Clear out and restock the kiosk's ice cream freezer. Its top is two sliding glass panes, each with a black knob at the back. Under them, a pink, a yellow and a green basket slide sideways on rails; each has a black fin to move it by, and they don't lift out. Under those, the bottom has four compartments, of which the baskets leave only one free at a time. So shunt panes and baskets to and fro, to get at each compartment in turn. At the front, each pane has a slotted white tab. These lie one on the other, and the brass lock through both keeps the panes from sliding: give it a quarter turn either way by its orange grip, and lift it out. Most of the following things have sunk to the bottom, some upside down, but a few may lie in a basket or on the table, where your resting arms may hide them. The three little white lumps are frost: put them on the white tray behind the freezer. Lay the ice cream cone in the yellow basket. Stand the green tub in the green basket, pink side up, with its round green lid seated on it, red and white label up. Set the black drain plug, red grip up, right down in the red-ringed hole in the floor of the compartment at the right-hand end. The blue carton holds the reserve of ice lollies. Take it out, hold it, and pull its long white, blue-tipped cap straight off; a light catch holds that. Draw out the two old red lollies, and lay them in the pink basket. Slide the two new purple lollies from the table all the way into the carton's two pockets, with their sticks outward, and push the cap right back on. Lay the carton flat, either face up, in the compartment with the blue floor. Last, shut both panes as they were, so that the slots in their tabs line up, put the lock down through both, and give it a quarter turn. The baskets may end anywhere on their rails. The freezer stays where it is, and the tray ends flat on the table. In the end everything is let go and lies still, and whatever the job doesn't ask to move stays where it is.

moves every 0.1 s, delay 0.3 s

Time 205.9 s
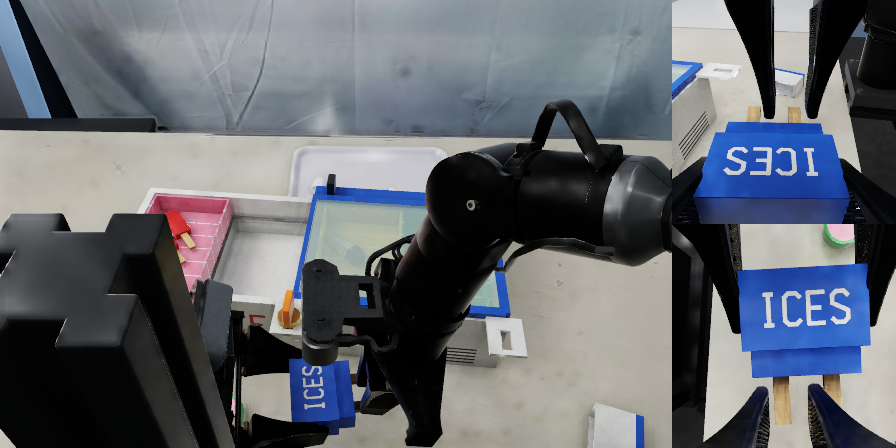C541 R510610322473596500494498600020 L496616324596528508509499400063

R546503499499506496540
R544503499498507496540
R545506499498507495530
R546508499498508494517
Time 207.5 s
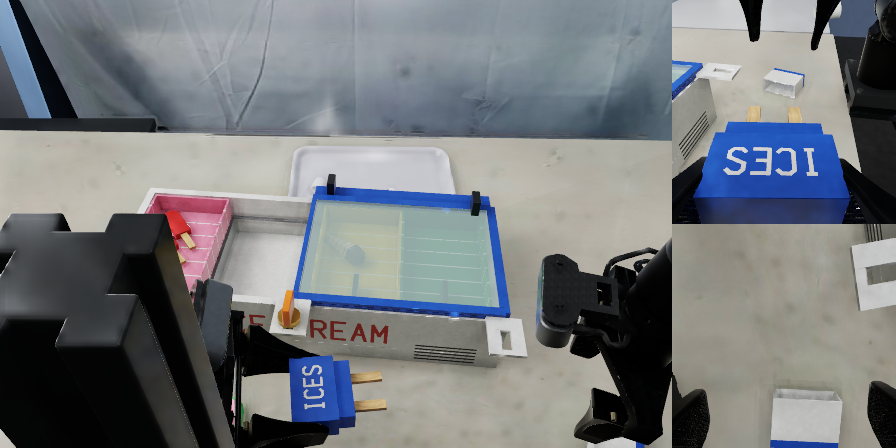C541 R560618327484598508528497596083 L496616324596528508509499400063

R518515496497502497500
R517515495497501497500
R516514494497501498500
R513512494498501498500
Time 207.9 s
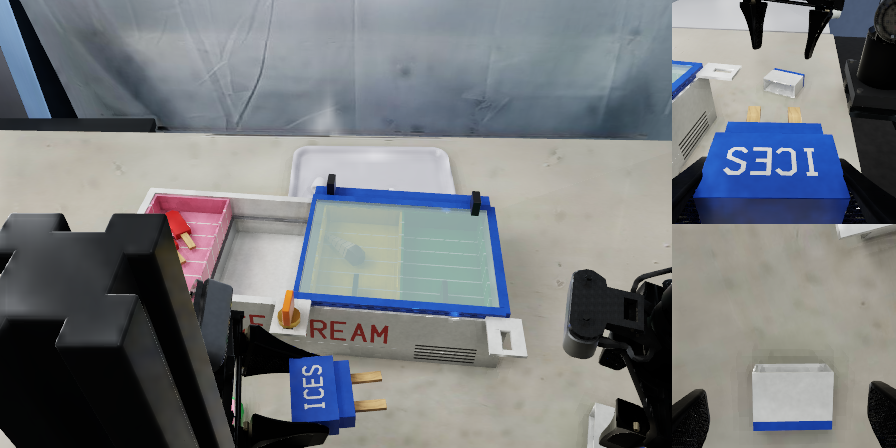C541 R567624328486599509534497594083 L496616324596528508509499400063

R511511494497500498500
R509510494497500498500
R509509493497500499500
R509509493497500499500
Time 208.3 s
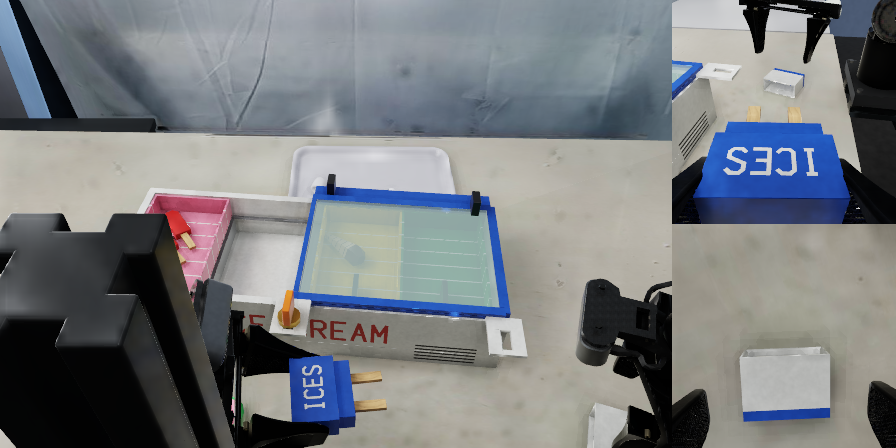C541 R572627329487599509537496593083 L496616324596528508509499400063

R508508493497500499500
R505507493497499499500
R503505493497499499500
R502504492497498499500
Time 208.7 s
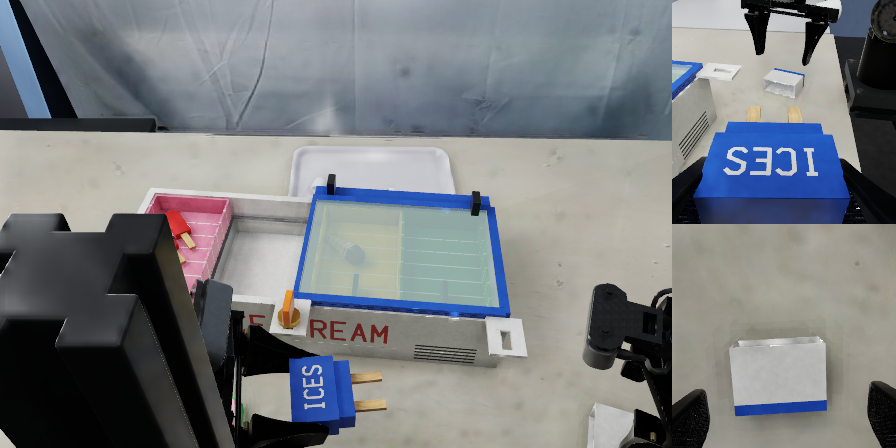C541 R574629329488599509538496592083 L496616324596528508509499400063

R501504492497499499500
R501504492497499499500
R501504492497499500500
R501502493
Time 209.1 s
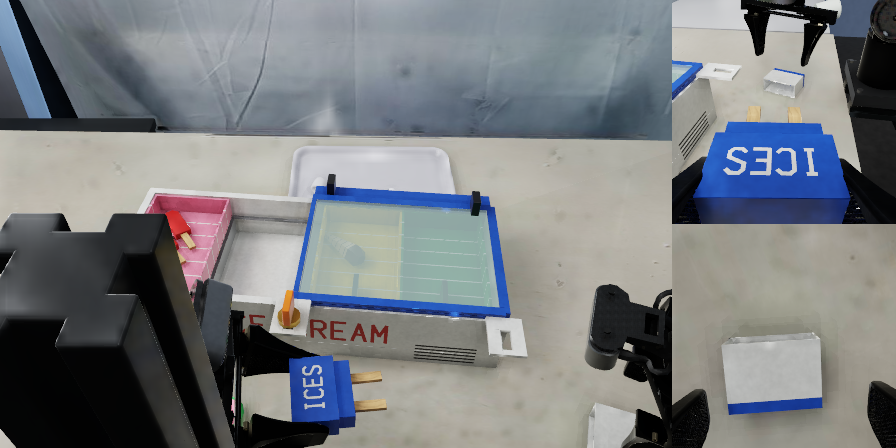C541 R575630329489599509539496592083 L496616324596528508509499400063

R501501496
R500501497
R499501498
hold
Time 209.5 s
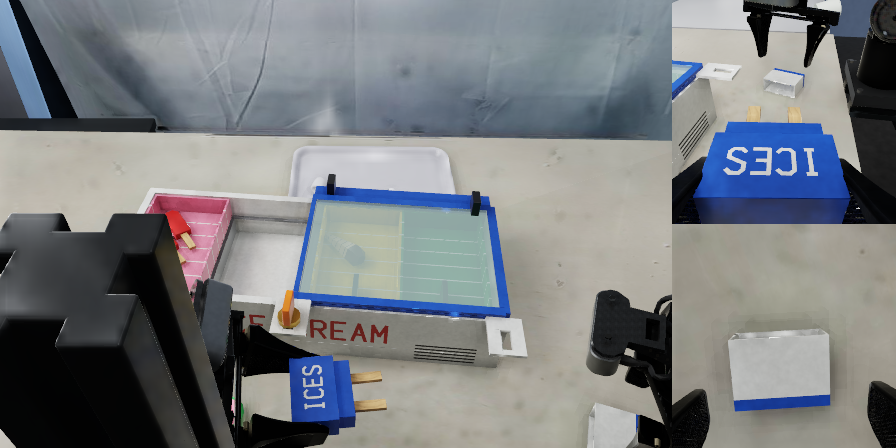C541 R575630328489599508538497592083 L496616324596528508509499400063

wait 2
R499508500
R498514500
R498517501500499500500
R499515504
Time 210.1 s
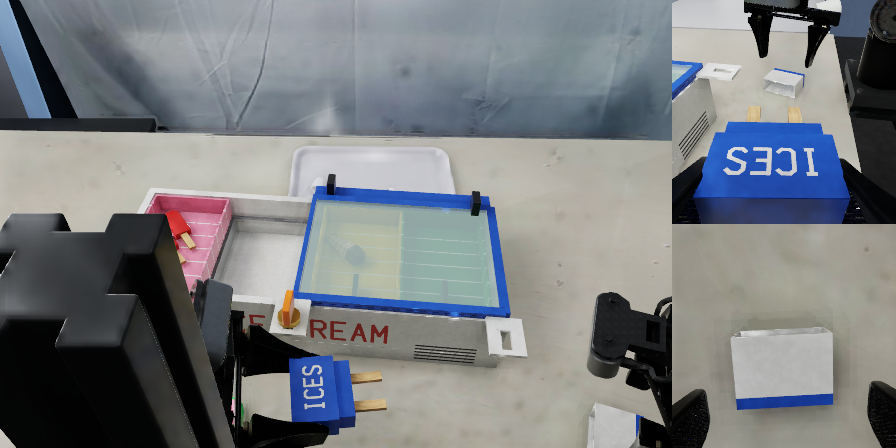C541 R575631327489599507538498593083 L496616324596528508509499400063

R499513505
R498510505
R497509505
R497509505
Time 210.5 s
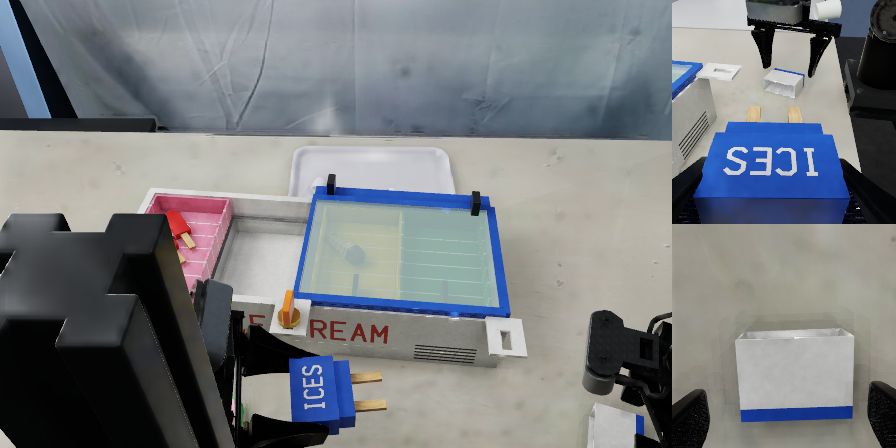C541 R575636326489599505537500593083 L496616324596528508509499400063

R497509505
R498507504
R498504504
R499501504
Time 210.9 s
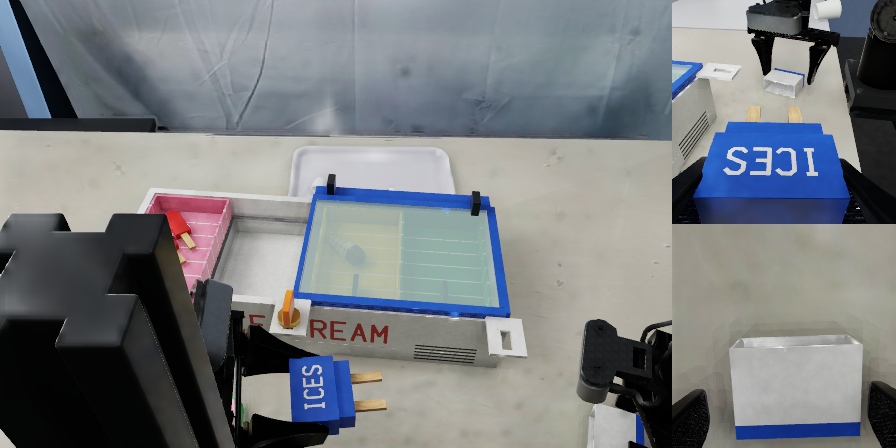C541 R575639326489599505537500593083 L496616324596528508509499400063

R499500504
R499500504
R499500504
R499500503
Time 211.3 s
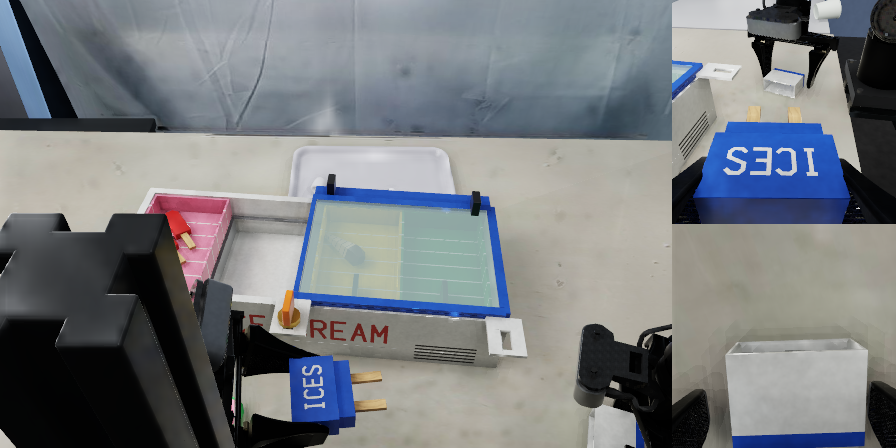C541 R575641326489599505537499593083 L496616324596528508509499400063

R499500502
hold
hold
hold
hold
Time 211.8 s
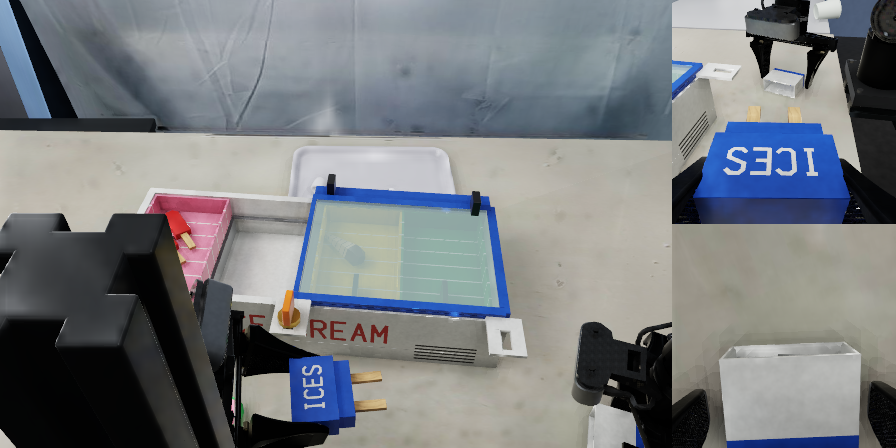C541 R574641327489599506537498593083 L496616324596528508509499400063

R500500500500500500460
R500500500500500500460
R500500500500500500460
R500500500500500500460
R500500500500500500460
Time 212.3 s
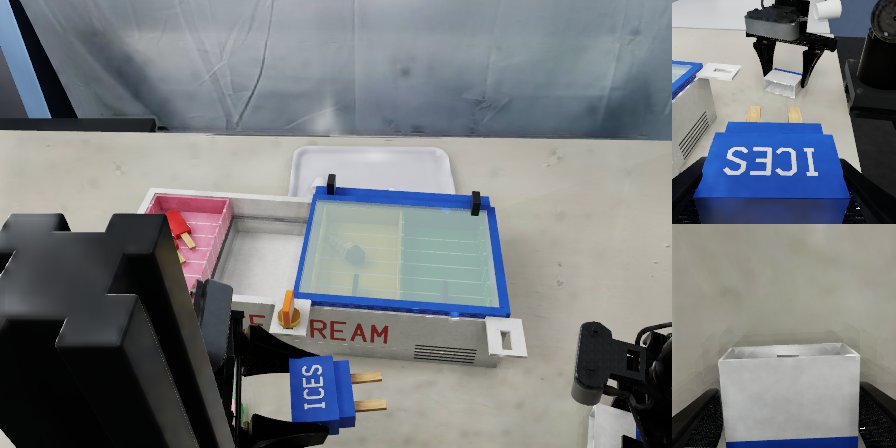C541 R574641327489599506537498593066 L496616324596528508509499400063

R500500500500500500460
R501480499
R502460499
R496445499501494500490
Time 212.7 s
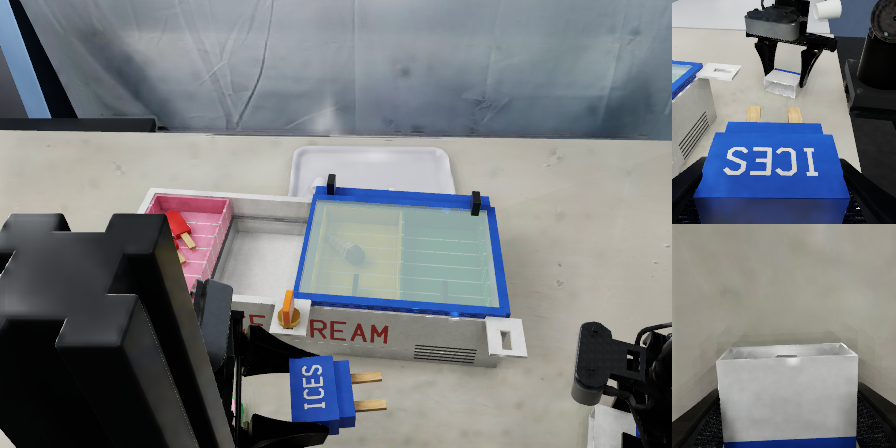C541 R574641327489599506537498593063 L496616324596528508509499400063

R492440498500489499490
R477447497501485499490
R465454496501482499490
R459468496501485500490
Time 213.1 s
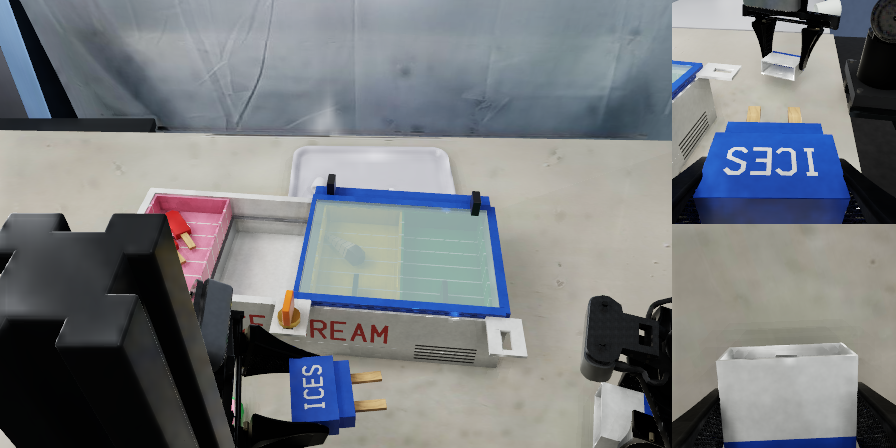C541 R573629328488599508533497594063 L496616324596528508509499400063

R459478496501488500490
R463484497502492500490
R462487498503494500490
R460488499503494501490
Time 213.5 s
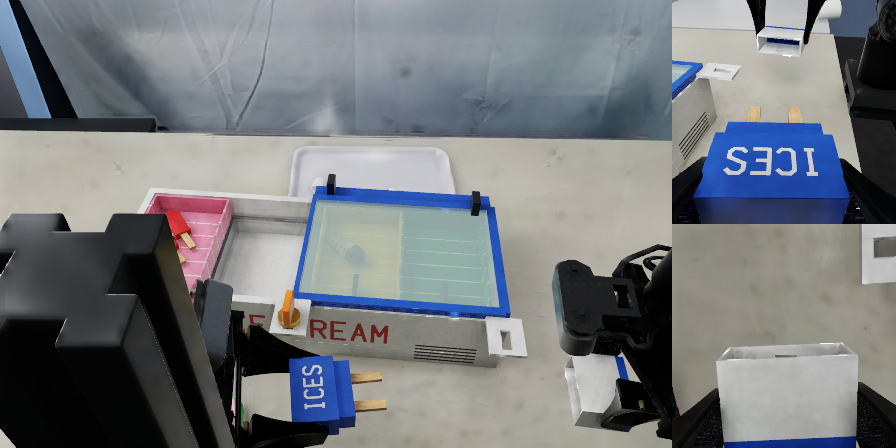C541 R562617328487599506514496599063 L496616324596528508509499400063

R462490500503495501490
R461491502504496501490
R459492503504496501490
R460493504503497501490
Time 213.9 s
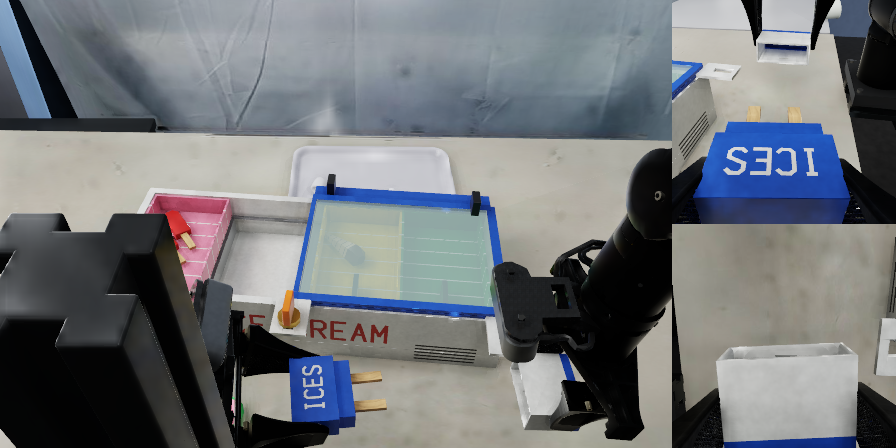C541 R549614326486599504503496600063 L496616324596528508509499400063

R460494504503497500490
R461495504503497500490
R463495504503497500490
R475495505503499501490
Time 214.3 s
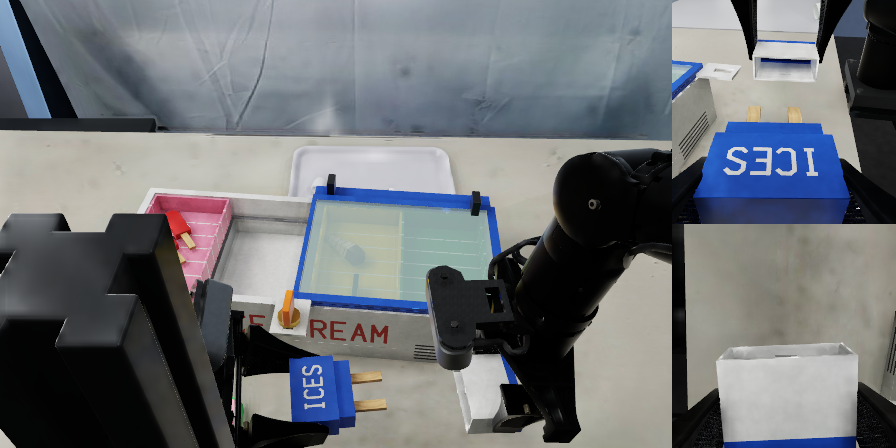C541 R535613325485599504496495600063 L496616324596528508509499400063

R479495505503500501490
R481495504503501501490
R480495504
R483495505
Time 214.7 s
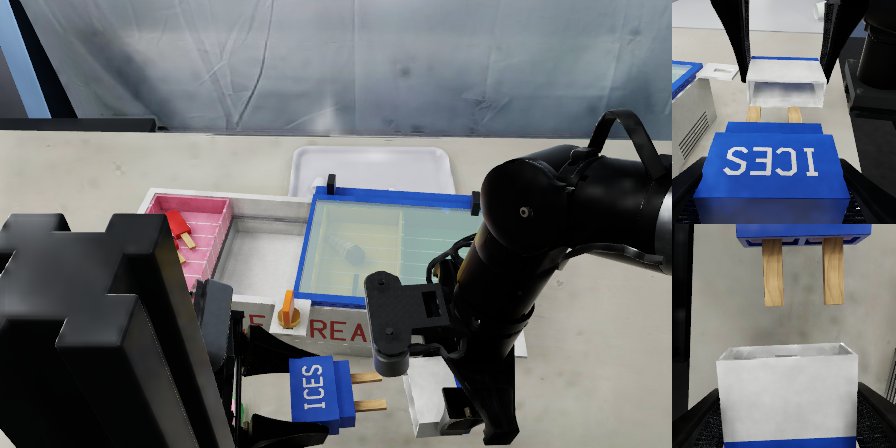C541 R524613324485599504492495600063 L496616324596528508509499400063

R486495506
R488495506
R488495505
R489495505
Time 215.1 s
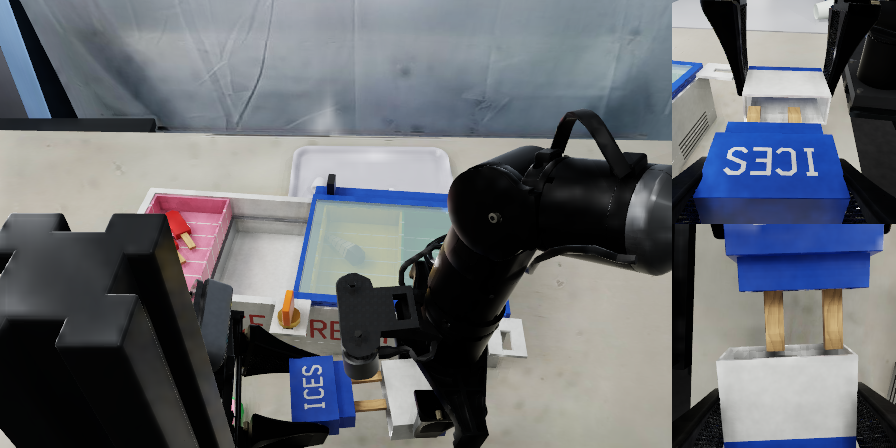C541 R519613324485599504492495600063 L496616324596528508509499400063

R489495505
R491495506
R493495506
R495495507
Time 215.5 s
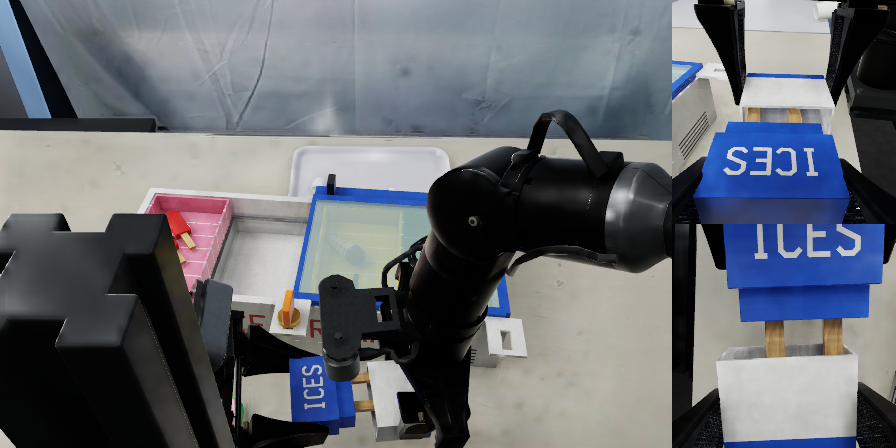C541 R516613324485599504492495600063 L496616324596528508509499400063

R497495507
R497494507
R497495506
R498495506
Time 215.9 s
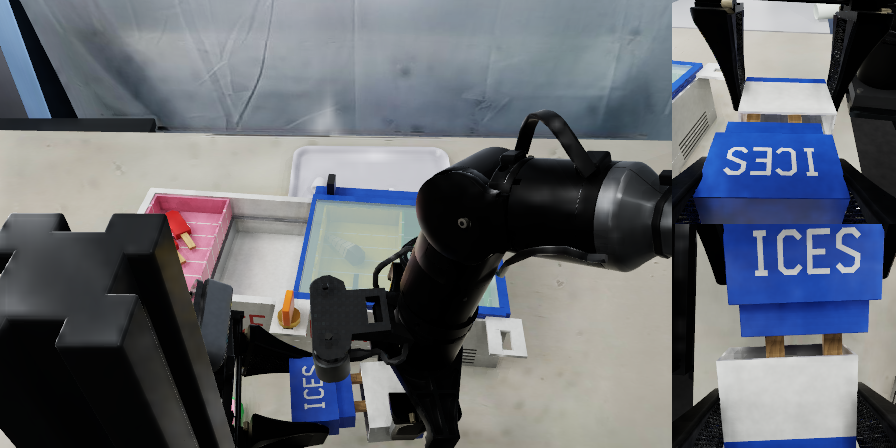C541 R515613323485599504493495600063 L496616324596528508509499400063

R498496505
R499497503
R499498502
hold
hold
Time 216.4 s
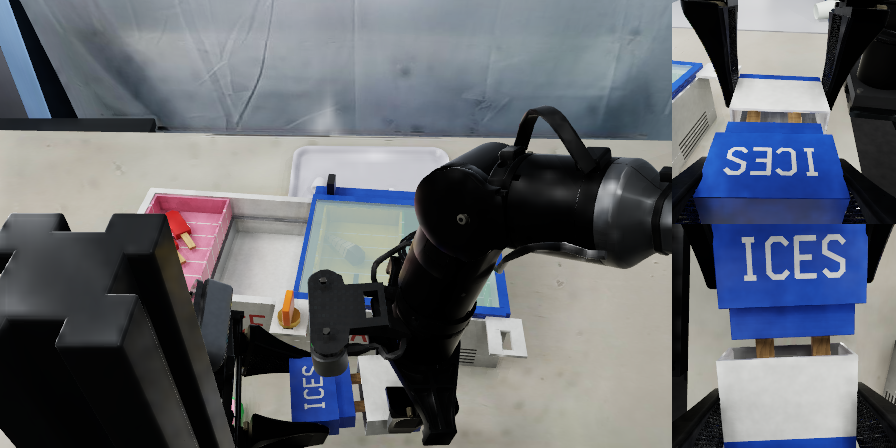C541 R514612325485599506493493599063 L496616324596528508509499400063

hold
R499500500499500499490
R498501500498500498490
R496501499497500498490
R495502497497500498490
R495501496
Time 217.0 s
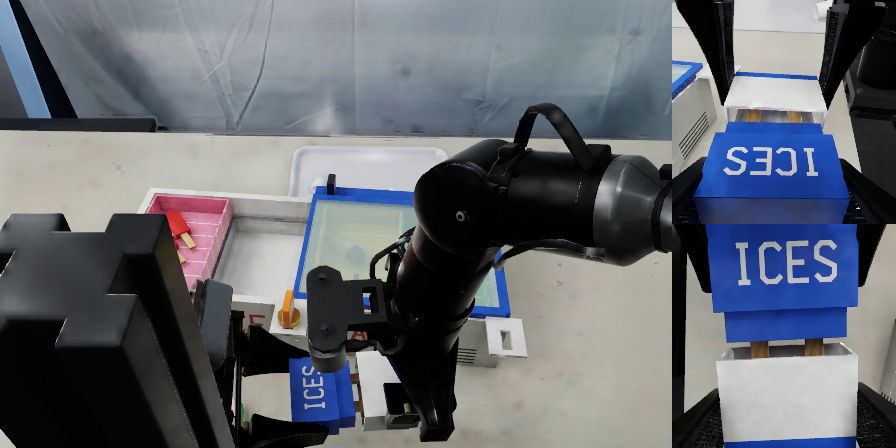C541 R513612325485599507493492599063 L496616324596528508509499400063

R494501495
R492501495
R490501496
R488500496
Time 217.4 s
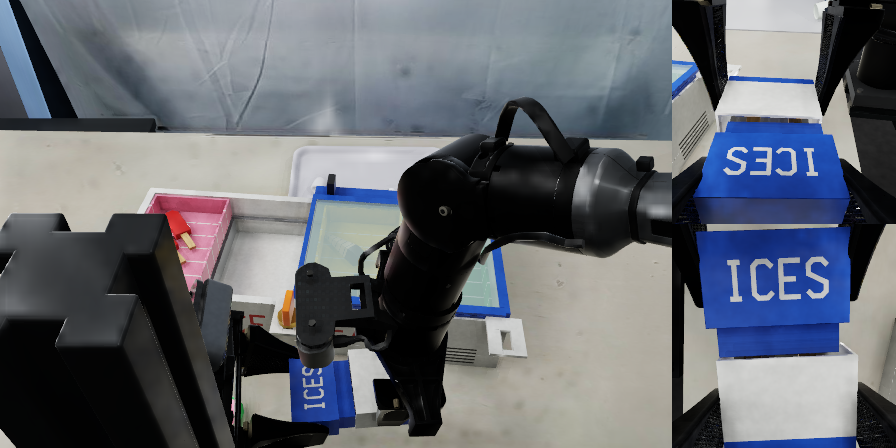C541 R512612326486599506493493600063 L496616324596528508509499400063

R486499496 L501498501
R484498496 L501497501
R482498496499501503490 L501496501
R483497496499502504490 L502496502
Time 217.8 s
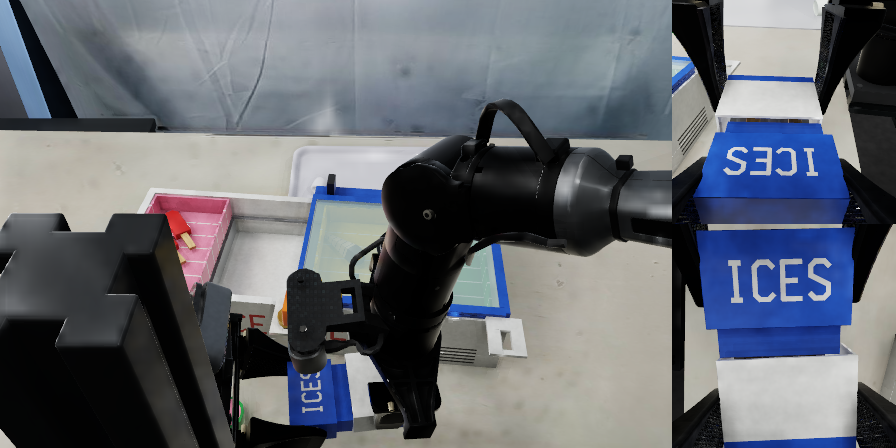C541 R511613326490599505492494599063 L496617324595529508509499400063

R484496497499502505490 L503495502
R484496497500502506490 L503494502
R484496497500502506490 L503494502
R484496497500502506490 L503494502
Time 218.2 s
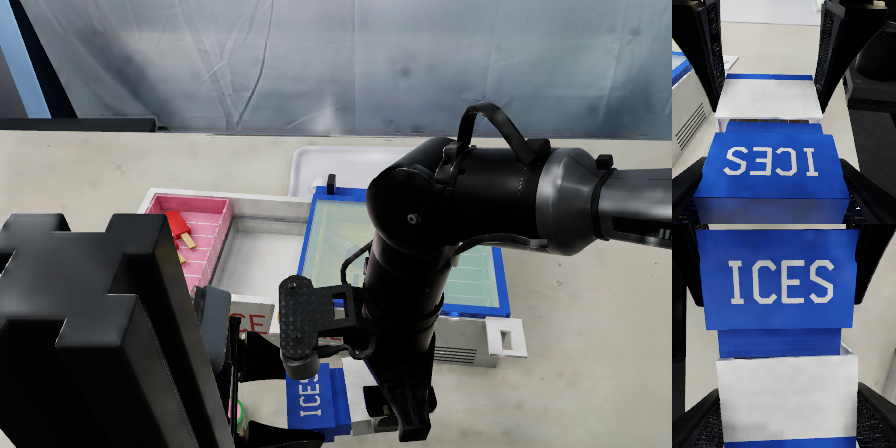C541 R511613325493600505490495599063 L495618323595530508509499400063

R484496498499502507490 L503494502
R484496498499502507490 L503494502
R484496498500502507490 L503494503
R489498497499502508490 L503494503
